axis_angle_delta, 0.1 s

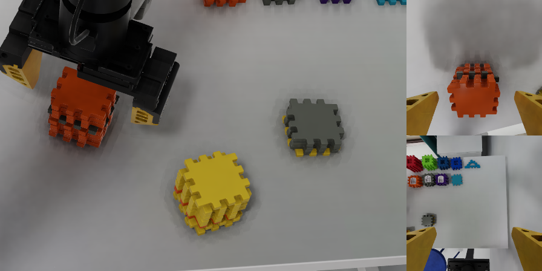R 276 -352 301, 46 1 -89, 0 -100 -2, 94. L 253 118 49, 2 -1 -100, -42 -91 1, 94. Camera -247 215 721, 54 -24 -81, -15 -97 19

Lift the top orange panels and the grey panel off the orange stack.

right position: 0.0 0.0 0.0
left position: 0.1 0.3 -0.7; rotation: 0.60 0.48 -0.64 0.8; gripper: 7.2
